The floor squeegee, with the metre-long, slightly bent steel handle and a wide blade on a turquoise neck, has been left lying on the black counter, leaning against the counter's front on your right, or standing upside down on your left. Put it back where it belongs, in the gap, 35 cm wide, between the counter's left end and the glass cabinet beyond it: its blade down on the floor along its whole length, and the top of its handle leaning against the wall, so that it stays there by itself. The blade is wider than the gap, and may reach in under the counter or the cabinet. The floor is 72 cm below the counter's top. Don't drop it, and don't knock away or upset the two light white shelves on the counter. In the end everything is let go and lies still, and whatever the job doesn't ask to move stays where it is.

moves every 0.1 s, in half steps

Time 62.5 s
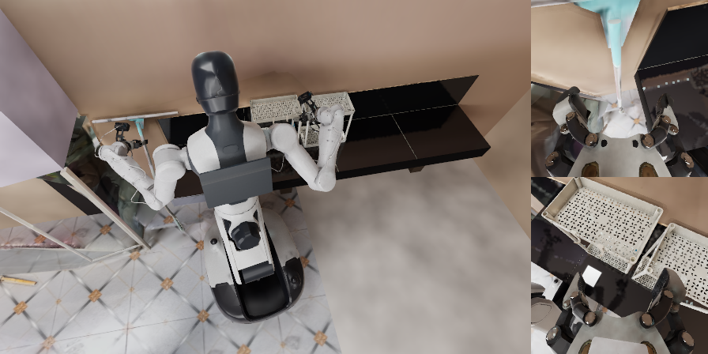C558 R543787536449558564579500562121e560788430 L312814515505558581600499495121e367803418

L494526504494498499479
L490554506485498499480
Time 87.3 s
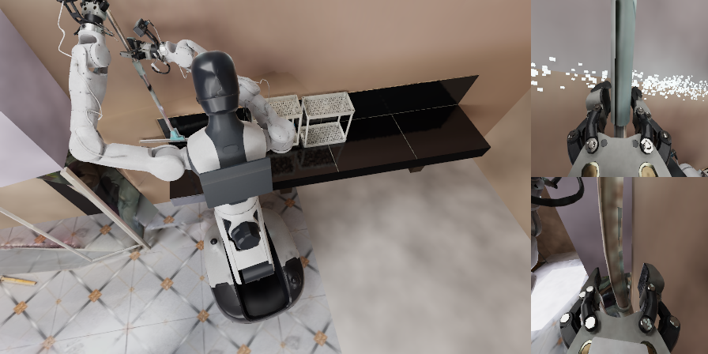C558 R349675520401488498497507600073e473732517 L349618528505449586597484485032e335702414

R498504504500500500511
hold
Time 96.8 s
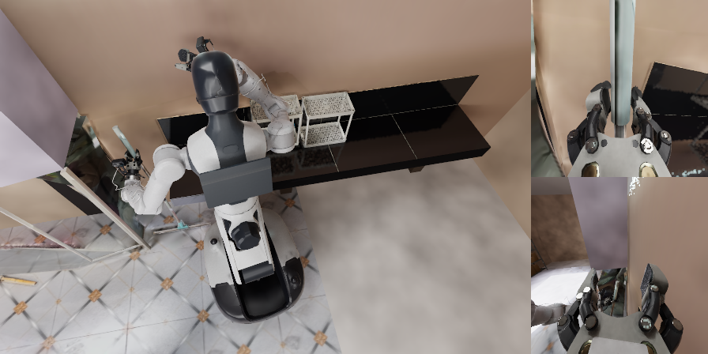C558 R399690524404471498497503600079e511769525 L306823508492468594598479501033e359797406

L481512580490498497490
L483512572492498498490
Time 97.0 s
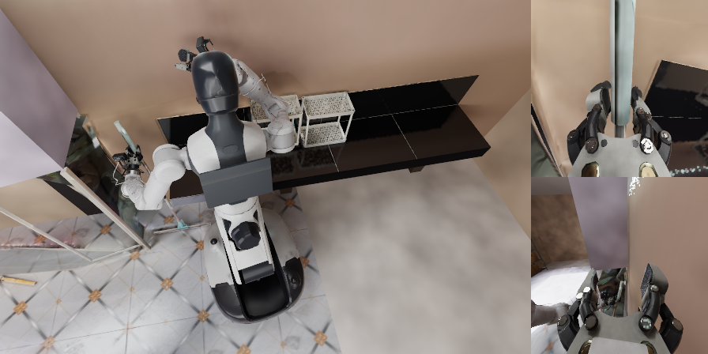C558 R399690524404471498497503600079e511769525 L304824516492471595598479502033e358797412

L484512561493498497490
L485512555493498497490e483492549
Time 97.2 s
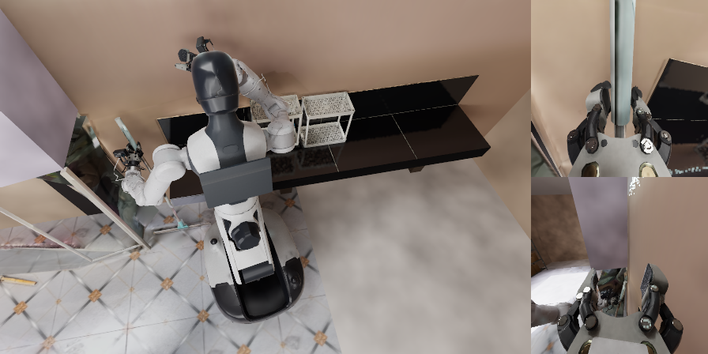C558 R399690524404471498497503600079e511769525 L303826523491474596598478503033e357797418

L487512545495498497490e484490541
L491512538
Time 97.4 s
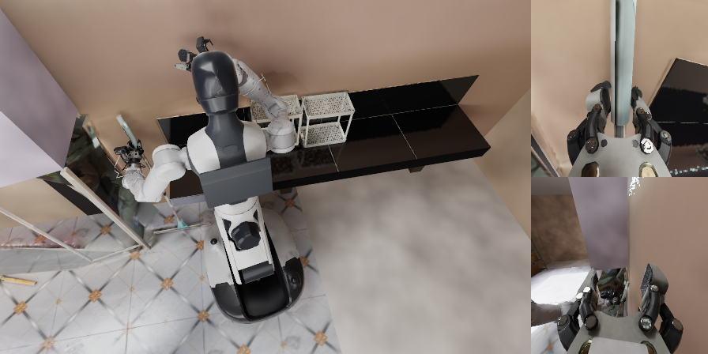C558 R399690524404471498497503600079e511769525 L302827527491475597597478503033e355796422

L490508526496498500490
L491506518
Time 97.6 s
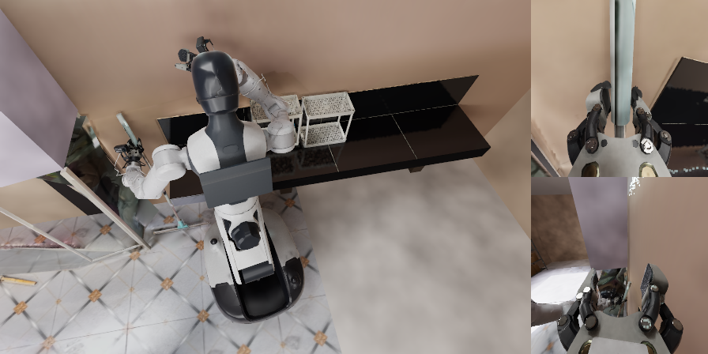C558 R399690524404471498497503600079e511769525 L302827530491477597597478503033e355796425

L494504508
L495504502
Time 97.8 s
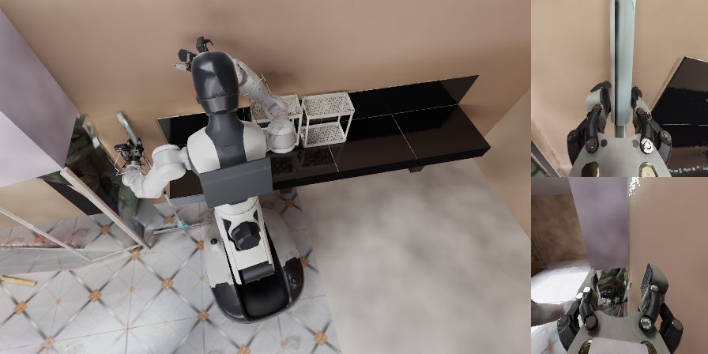C558 R399690524404471498497503600079e511769525 L301827531491477597598478504033e355795426

L496502498
L497502496
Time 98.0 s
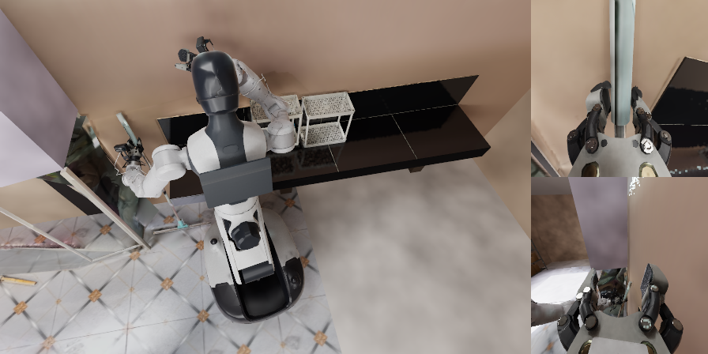C558 R399690524404471498497503600079e511769525 L301827531491477597598478504033e355795426

L497502496
L495502496
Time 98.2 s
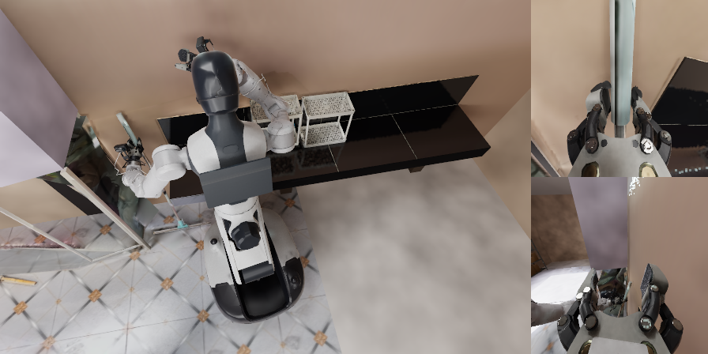C558 R399690524404471498497503600079e511769525 L301827531491477597597478504033e355795426

L497502496
L498502499
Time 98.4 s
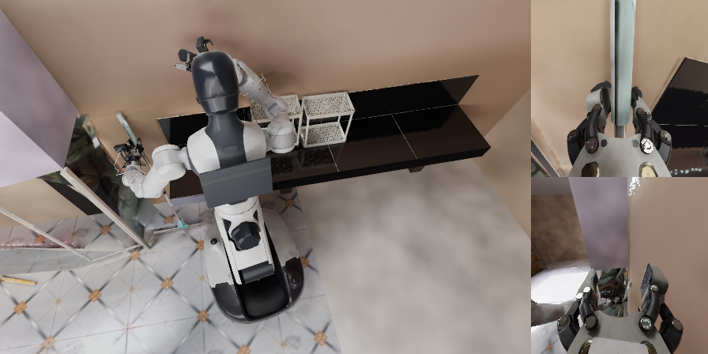C558 R399690524404471498497503600079e511769525 L301827530491477597597478504033e355795426

L498502499
hold
L500502500498500499538
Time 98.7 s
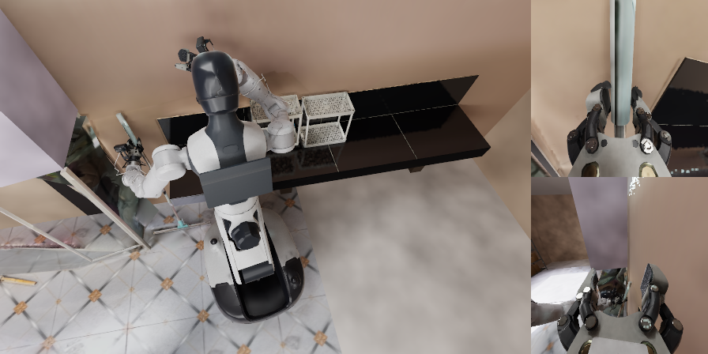C558 R399690524404471498497503600079e511769525 L301827530490477597597478504035e355795426

L500502500498500499538
L501502498500500500533
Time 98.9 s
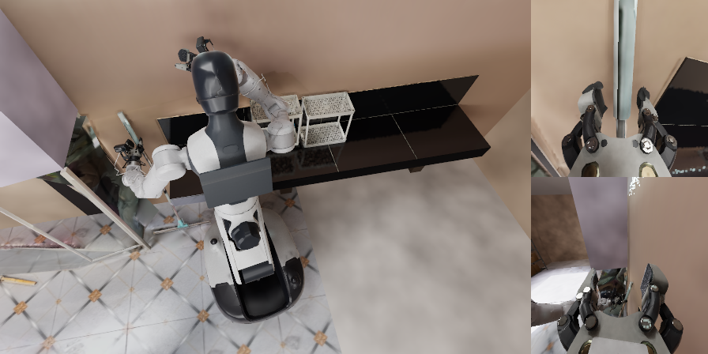C558 R399690524404471498497503600079e511769525 L301827530490477597597477504062e355795426

L500500500500500500513
hold
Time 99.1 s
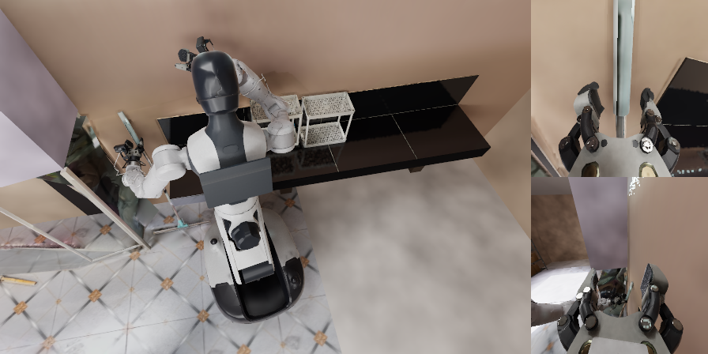C558 R399690524404471498497503600079e511769525 L301828530490477597597477504069e355795426

hold
hold
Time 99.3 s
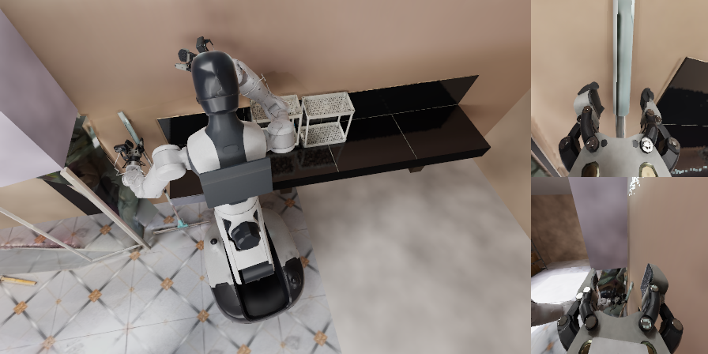C558 R399690524404471498497503600079e511769525 L301827530490477597597477504069e355795426

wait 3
L502502483
L502504468
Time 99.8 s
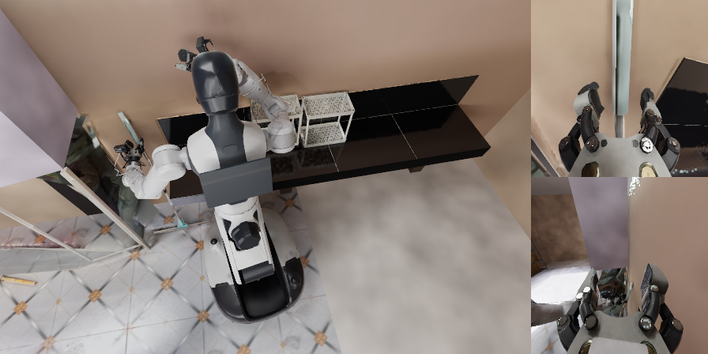C558 R399690524404471498497503600079e511769525 L301827529490477597597477504069e355796423

L503498444
L504488428
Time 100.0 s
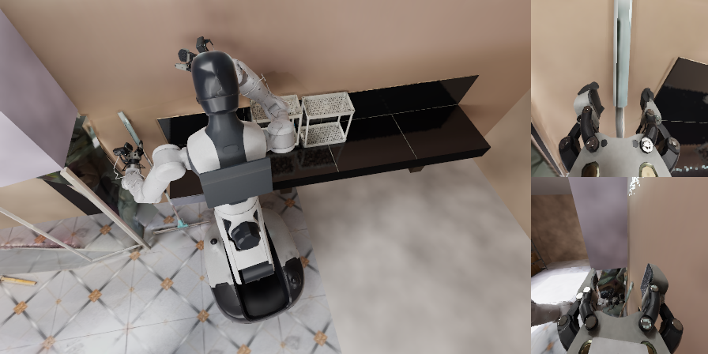C558 R399690524404471498497503600079e511769525 L302827523490477597597477504069e355796417

L504476424
L504468428
